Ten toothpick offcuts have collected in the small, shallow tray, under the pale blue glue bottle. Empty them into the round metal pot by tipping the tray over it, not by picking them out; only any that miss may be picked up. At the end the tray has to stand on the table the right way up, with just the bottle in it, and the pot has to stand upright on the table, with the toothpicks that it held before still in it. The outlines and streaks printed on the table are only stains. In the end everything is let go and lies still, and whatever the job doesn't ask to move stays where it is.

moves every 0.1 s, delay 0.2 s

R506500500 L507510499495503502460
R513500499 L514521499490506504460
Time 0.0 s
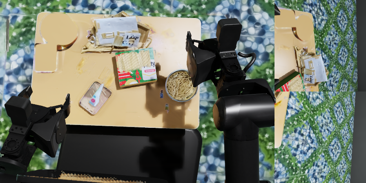C584 R549700316491558581599501511105e562663188 L438701270517558580598499480105e415640149

R520500499 L520525501488509506460e476522531
R523501499e524493498 L522527501487510507460e476525538
R516501499e523493499 L516518501491507504465
R519501499 L516518501491507503475
R521501498 L518526499488508506488
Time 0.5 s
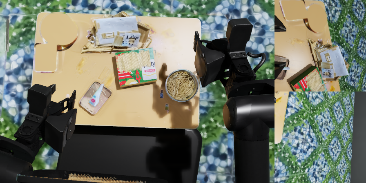C584 R557699316491558581599501511105e567662188 L446712270520574564595502468043e409648160

R519500499 L515519501491506504500
R519501499 L516519502491507504500
R520500499e515494498 L518526499488509506500e500519542
R519501499e515494498 L515519501491507504500
R516501499 L513516501492506503500
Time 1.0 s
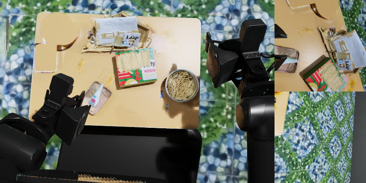C584 R565700315490558581599501512105e573660187 L453724268519587545590503456032e409657174

R513501498 L512518499492505504500
R514500499 L513517500492505504500
R512500499 L511514500493505503500
R506500499 L506507501497503501500
R505500499 L505506500497502501500
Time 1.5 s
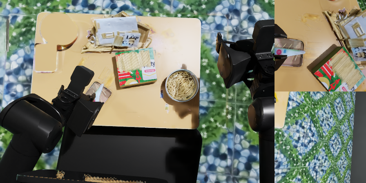C584 R572700315491558581599500511105e577658187 L459732268517593531585502448032e411662188

R505500500 L505507499496502501500
R506500500 L507507500497502501500
R505500500 L506506500497502501500e498501514
R504500500 L505506499497502501500e498501514
R505500500 L501506501498502502500
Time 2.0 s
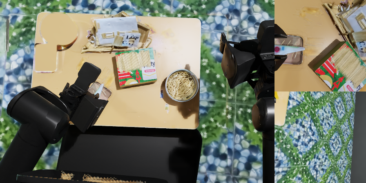C584 R574700315491558581599500511105e578658187 L462735268517595526583500445032e413664194

R505500499 L502506500497502502500
R504500499 L502504500
L503502501
L502501499
hold
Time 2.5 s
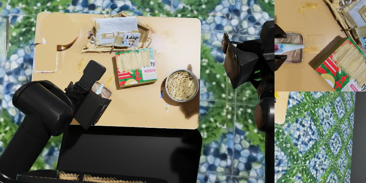C584 R576700315491558581599500511105e579657186 L462737268515596522582500443032e413664199

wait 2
L505513504500502500500
L509526509500504500500
L505529507
L500525503
L498514500499500501469
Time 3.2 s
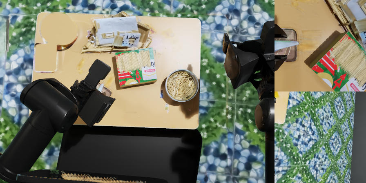C584 R576700315491558581599501511105e579657186 L465744271517596522580500440032e413665201

L499505499499500500469
L500500501500500500479
L500500500500500500481
L499500500500500500481
L499500500500500500481
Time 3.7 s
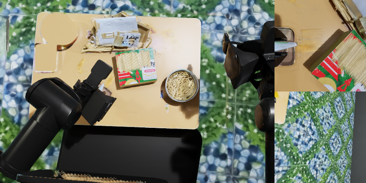C584 R576700315491558581599501511105e579657186 L465748271516596521580500440020e414665204

L498489501
L497477502
L488480511499499502490
L478490518497499504490
L472498523496499504490e488495531
L473502521496499504490e487493529
L475504518497499504490
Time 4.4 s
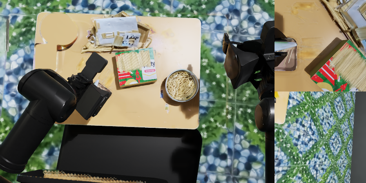C584 R576700315491558581599501511105e579657186 L459741276514598517580499441020e412664209

L483503513497499503490
L489502507
L491502506498500501490
L491502505
L490502507499499502490
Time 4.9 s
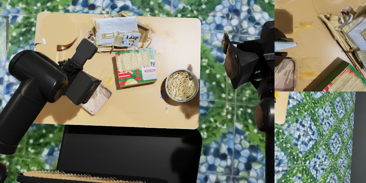C584 R576700315491558581599501511105e579657186 L451743281509599512581500442020e409662218

L492502505
L494501504499500501490e493495511
L494501504e492494512
L491501506499500502490
L494501504
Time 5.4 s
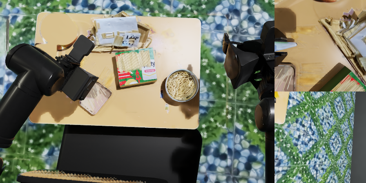C584 R576700315491558581599501511105e579657186 L448743284508599511582500442020e407661221

L497500502
hold
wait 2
L500510500
L500519500
L499519499
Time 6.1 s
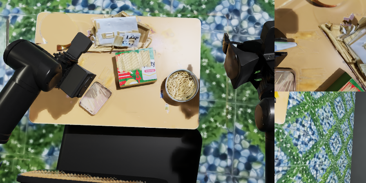C584 R576700315491558581599501511105e579657186 L447744285507599510582500442020e407660224

L500515499
L501507500500500500514
L501503500500500500509
L501500500500500500507
hold
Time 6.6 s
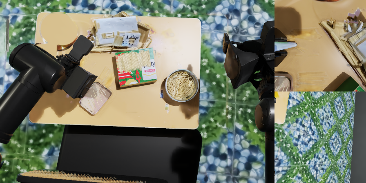C584 R576700315491558581599501511105e579657186 L446751285507599510582500442027e407660224

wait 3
L501487499501500499500
L501475498
L503477492506500496540
L505485486511500493540e472496466
L505495475512500491540e466492455
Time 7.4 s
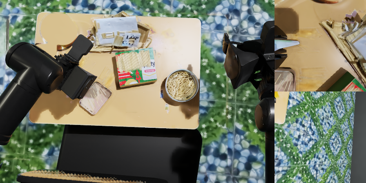C584 R576700315491558581599501511105e579657186 L448743285509599514582501442037e404659219

L505497475513500490539
L507498472514500490528
L507499471514500490516
L507499470513500490505
L506500471512501491500
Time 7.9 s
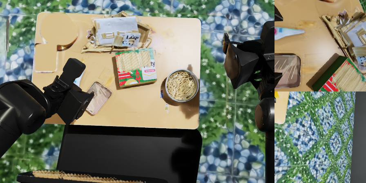C584 R576700315491558581599501511105e579657186 L452741274526589538582501443095e391654199

L503501480507501494500
L502502482505500495500
L502500486507500495500
L501502483506500496500
L501503485505500497500
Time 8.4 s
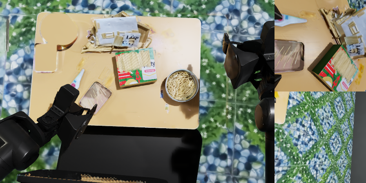C584 R576700315491558581599501511105e579657186 L455740265537577552582500443095e386648185

L500503491
L499503492502500499500
L500500494503500498500
L501502491503500498500
L501502491503500498500
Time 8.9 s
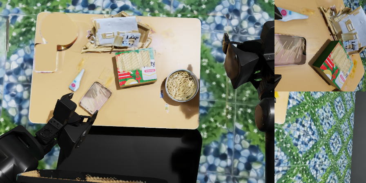C584 R576700315491558581599501511105e579657186 L455740261540571558582500443095e386646181

L501502491503500497500
L500502493
L500502495
hold
hold
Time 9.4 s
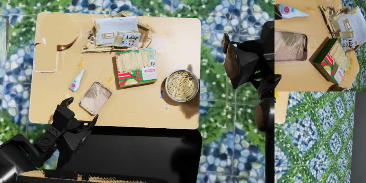C584 R576700315491558581599501511105e579657186 L456740259543567561582500442095e387646179

hold
L502515503500503500500
L504528508500506500500
L502530509500504501500
L502524507
L502514502499500500465
L500506501499500500465
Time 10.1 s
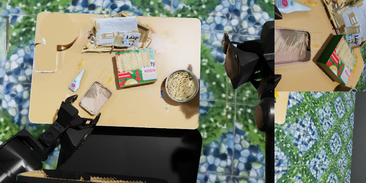C584 R576700315491558581599501511105e579657186 L458749261546567559579500438095e391651182

L499501501500500500472
L499501500500500500486
L499500500500500500486
L499500500500500500486
L499486500
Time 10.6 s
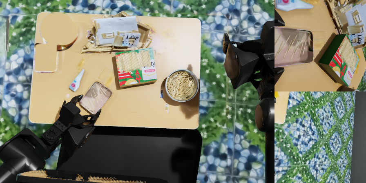C584 R576700315491558581599501511105e579657186 L458751261546567558579500438076e391651182

L499471500
L508460501500499500490
L517458501
L530470499499499499490
L535484499
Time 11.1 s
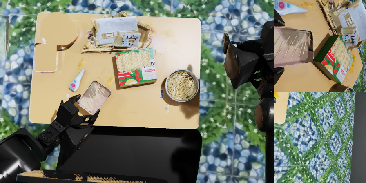C584 R576700315491558581599501511105e579657186 L460738261545568558579500439076e389649181

L535491498499499499490
L534494499499499499490e523514495
L535496500499499499490e526515496
L538497499498499499490
L537497499499499500490
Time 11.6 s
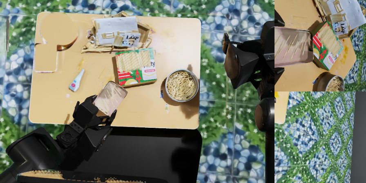C584 R576700315491558581599501511105e579657186 L477735259544570556580497441076e396653180

L539496499499498499490
L538498498
L536499498498499500490
L536499497498499500490
L537498498498499500490
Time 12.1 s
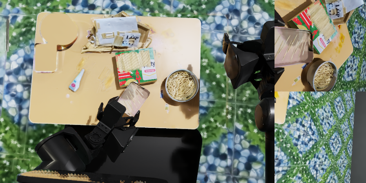C584 R576700315491558581599501511105e579657186 L495734258543572555582495443076e410660180

L537499497498499500490
L537499498499498500490
L536500498499498500490
L534500497498499500490e523506513
L529500498e517505516
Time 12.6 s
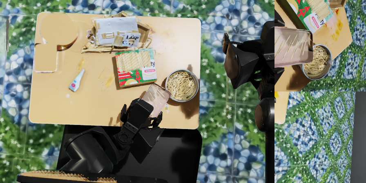C584 R576700315491558581599501511105e579657186 L514733257541573554583493445076e424664182

L524499499499500500490
L520499499
L514500499
L510500500500499500490e502503514
L509500500e499503516
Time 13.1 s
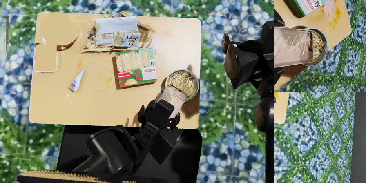C584 R576700315491558581599501511105e579657186 L525733256541574553584492446076e432665186

L508500501
L506501499499500501490
L507499500
L507499501e500502513
L506500501e497502516
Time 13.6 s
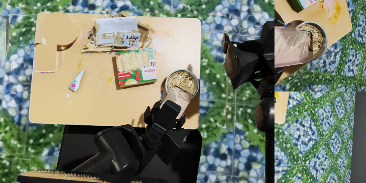C584 R576700315491558581599501511105e579657186 L530733256541575552584492447076e434666191

L503501501
hold
hold
hold
hold
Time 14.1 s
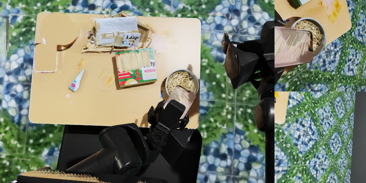C584 R576700315491558581599501511105e579657186 L531733256540575553584492447076e436667194

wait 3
L503497499495496499490
L506493497489492498490
L510488497486489497490
L510487499485488496490e513500509
L510488499484488495490e504502522
L509489503485489495490
L508491502486489495490
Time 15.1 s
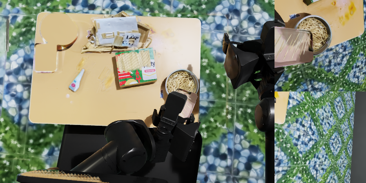C584 R576700315491558581599501511105e579657186 L535729254536584541591478465076e440666195

L508490503486488495490
L508490504486489494490e499500521
L509491505486489493490e499500519
L506493507486489492490
L505494506486489492490
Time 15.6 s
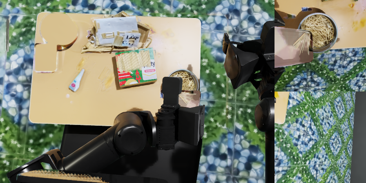C584 R576700315491558581599501511105e579657186 L539724255539589523592461495076e441667204

L505494507487488491490
L505494507487488491490
L504494508487488490490e495500505
L504494508488488489490e493500505
L501496509489488489490
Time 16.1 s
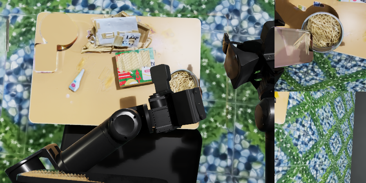C584 R576700315491558581599501511105e579657186 L542721257550586510582449525076e441667207

L500497508489488489490
L499498508489488488490
L500498507489488487490e487501502
L499499507490488487490e483501504
L496501507491489488490
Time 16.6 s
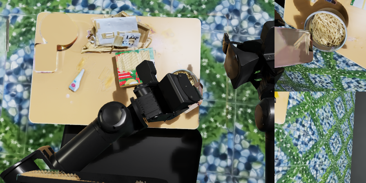C584 R576700315491558581599501511105e579657186 L542719261566575506562441552076e438667205

L497500506491489487490
L495502506492488487490
L494502505492488486490e484500498
L495502504492488485490e481500501
L493503504494489486490
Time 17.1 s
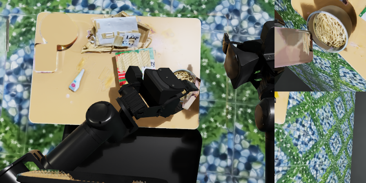C584 R576700315491558581599501511105e579657186 L541718265581557512533439572076e433667204

L495501502495489486490
L495503501496493492490
L495503501497493492490e490499503
L496500503497491487490e489499505
L495504499497494492490
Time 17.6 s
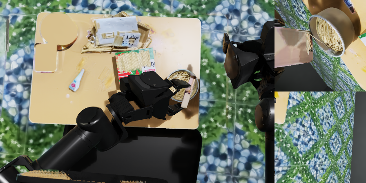C584 R576700315491558581599501511105e579657186 L539718267589540522507440580076e428667202

L497503499498495493490
L497500501498493490490
L497502500498495493490e497500503
L499502499e497500504
hold
